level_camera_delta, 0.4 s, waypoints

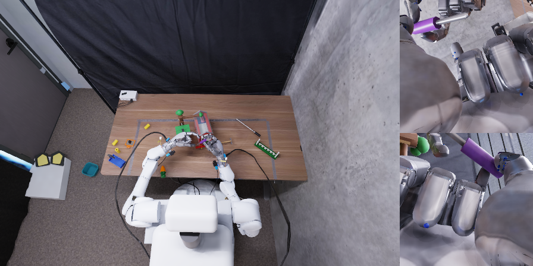R 9 1146 533, -85 -52 6, -5 -4 -100, 10, tips -52 -153 230, -51 -173 232, -28 -145 135, -6 -146 132, 13 -153 122. L -45 1182 542, 90 -2 -44, 42 29 86, 54, tips -76 136 219, -77 202 220, -37 152 123, -16 154 122, 3 162 113. Camera 1455, -2 89 46, 100 2 0

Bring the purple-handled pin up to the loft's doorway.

R502498502501501500490t500501500i500500500 L502500500501499500486t502504499i502495500r500500500
